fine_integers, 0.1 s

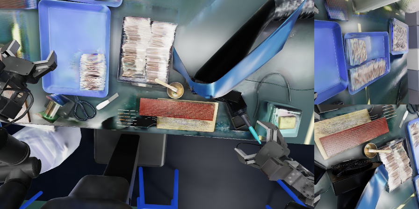R 229 -454 241, 30 48 -83, 90 -42 8, 104. L 457 209 192, 79 -17 -59, -20 -98 2, 107. Camera 447 -154 797, -25 -2 -97, 7 -100 1
22915,-45383,24075,-23325,-15273,-7822,10369,45696,20910,19245,27019,-2577,13649,10660

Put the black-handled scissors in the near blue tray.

21255,-40079,23290,-21742,-16431,-6552,10440,45696,20910,19245,27019,-2577,13649,10660
